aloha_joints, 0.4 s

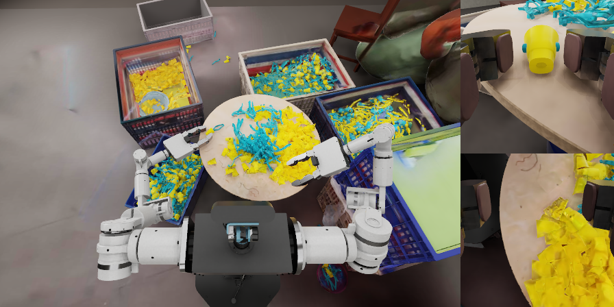R joints 143 -61 79 81 -99 118 -63, 387 -286 173, -5 64 -76, 100 8 0, 101. L joints -110 -91 77 -66 -76 64 89, 744 182 22, 60 -78 -17, -79 -61 -1, 58. Camera -102 27 1354, 46 1 -89, 0 -100 -1
[-1.916, -1.589, 1.344, -1.160, -1.327, 1.111, 1.552, 0.57, 2.490, -1.066, 1.376, 1.409, -1.721, 2.056, -1.108, 1.00]

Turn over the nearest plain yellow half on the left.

[-1.898, -1.585, 1.340, -1.201, -1.323, 1.124, 1.527, 0.54, 2.490, -1.066, 1.376, 1.409, -1.721, 2.056, -1.108, 1.00]
